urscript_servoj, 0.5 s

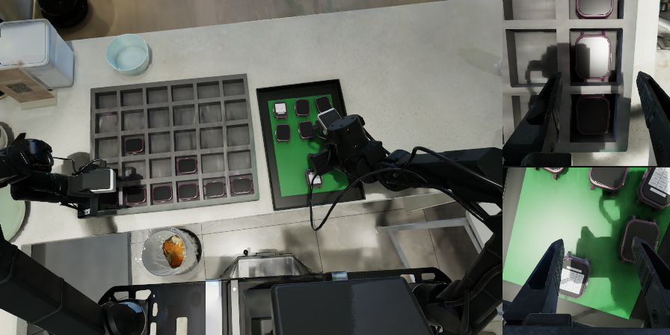R joints 33 115 -49 -11 -9 7, 352 -134 85, 46 19 -87, 38 -93 0, 56. L joints 24 117 -57 36 -31 114, 270 365 91, 3 -50 -86, -100 -6 0, 59. Camera 134 56 799, 25 -1 -97, -6 -100 0
servoj([0.5679, 2.0003, -0.8551, -0.1893, -0.1511, 0.1261]) # right
rq_move(115) # right
servoj([0.4247, 2.0408, -0.9943, 0.6346, -0.5460, 1.9942]) # left
rq_move(106) # left

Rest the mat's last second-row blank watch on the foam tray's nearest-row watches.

servoj([0.4818, 2.0643, -0.7823, -0.3178, -0.2145, 0.2496]) # right
rq_move(114) # right
rq_move(103) # left
